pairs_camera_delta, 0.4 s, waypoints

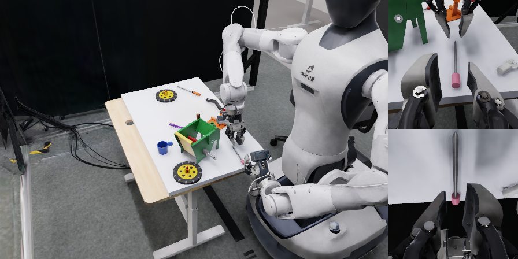R 189 65 1383, 9 92 38, 95 -20 25, 17. L 229 118 1273, -31 -60 74, 95 -19 24, 27. Camera 971, 0 -78 -63

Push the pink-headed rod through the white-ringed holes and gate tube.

R: position x=+1 y=+7 z=+3 rotation rx=-0.1 ry=+0.4 rz=+0.0 grip=-1 | L: position x=+0 y=-1 z=+0 grip=+1
